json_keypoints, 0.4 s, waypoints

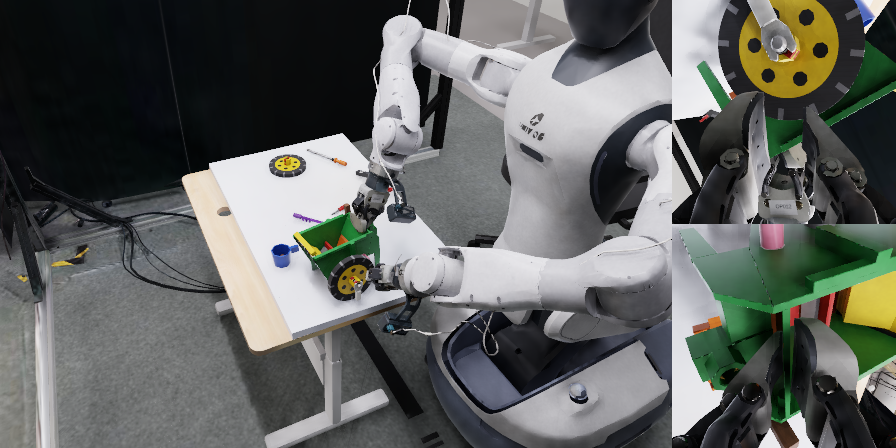R 406 -200 135, 43 15 -89, 89 5 45, 4. L 449 -52 118, 20 -76 -62, 88 -14 45, 19. Camera 880 695 971, -32 -71 -63, -91 41 0
{"right": {"points": [354.3, -218.3, 241.5, 395.8, -200.5, 129.7, 417.0, -199.3, 140.4]}, "left": {"points": [425.1, 39.0, 192.9, 466.0, -54.9, 127.3, 431.3, -49.3, 109.5]}}

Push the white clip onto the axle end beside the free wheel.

{"right": {"points": [347.0, -229.1, 229.8, 388.2, -206.6, 117.9, 419.4, -203.5, 135.9]}, "left": {"points": [424.8, 38.8, 192.9, 465.4, -54.9, 127.1, 431.8, -49.5, 109.8]}}
